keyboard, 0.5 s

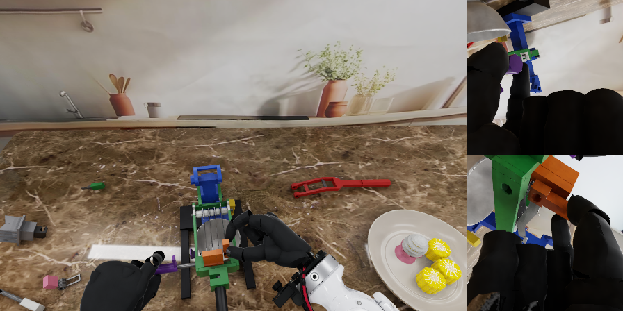R -9 464 222, -98 -19 -10, 14 -21 -97, 9, tips 13 -140 193, 19 -149 181, -25 -133 94, -8 -135 88, 8 -125 80. L -140 522 194, 64 57 51, -11 -59 80, 13, tips 0 138 196, 5 154 185, -23 131 94, -13 128 84, 4 124 76. Camera 625, 0 73 69, 100 0 0

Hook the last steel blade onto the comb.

R> s1 x9 L> x13
